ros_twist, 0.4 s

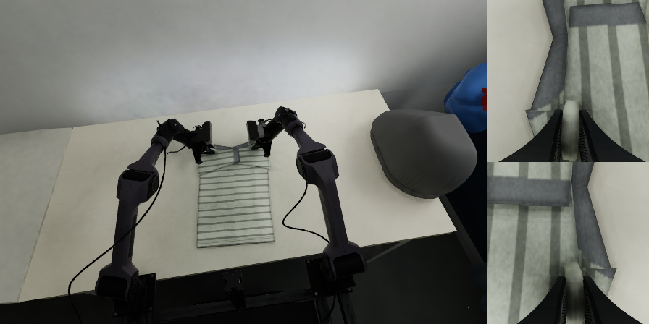R 516 -120 21, 9 48 -87, 99 4 12, 12. L 510 58 20, 6 -60 -79, -100 2 -9, 12. Camera -121 -36 968, 51 -3 -86, -8 -100 -2

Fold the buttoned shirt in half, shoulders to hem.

right_twist: {linear: {x: -0.083, y: 0.001, z: 0.208}, angular: {x: -0.03, y: -0.07, z: -0.06}}
right_gripper: {position: 0.000}
left_twist: {linear: {x: -0.079, y: 0.009, z: 0.198}, angular: {x: 0.01, y: -0.06, z: 0.06}}
left_gripper: {position: 0.000}
